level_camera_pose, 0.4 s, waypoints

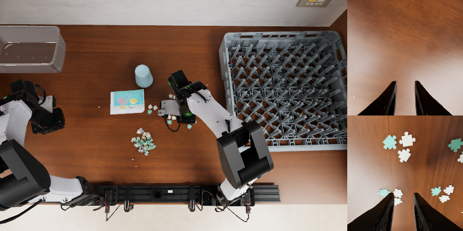R 53 832 268, -3 100 6, 3 -6 100, 25. L -423 814 213, -1 100 -1, 94 1 35, 24. Camera 885, 1 95 30, 100 -1 0
R513708317497600506503494600025 L394703303499600499594501535024

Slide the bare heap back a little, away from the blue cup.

R484708312500600501522499597025 L394703303499600500594501535023
